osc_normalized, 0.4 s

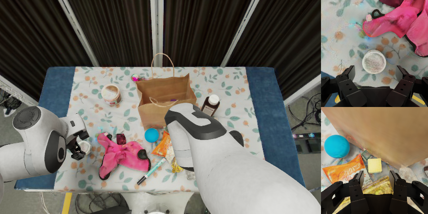R 429 -75 89, 32 33 -89, 71 -70 0, 47. L 334 341 88, 0 0 -100, -81 -59 0, 76. Camera 196 -17 884, 39 6 -92, 10 -99 -2

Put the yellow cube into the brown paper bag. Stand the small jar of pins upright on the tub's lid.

[0.005, -0.012, 0.007, 0.001, 0.003, -0.001, -0.12, 0.001, -0.007, 0.004, -0.002, -0.004, 0.005, -0.79]
